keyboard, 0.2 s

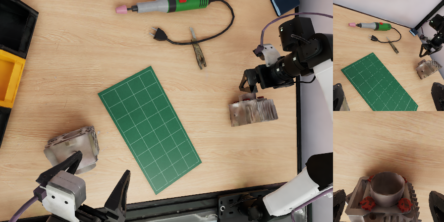R 505 622 86, 5 97 -22, 98 -1 18, 93. L 38 448 -94, 54 37 76, 79 -54 -30, 93. Camera 714, 33 94 1, 94 -33 0

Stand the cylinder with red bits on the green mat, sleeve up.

-
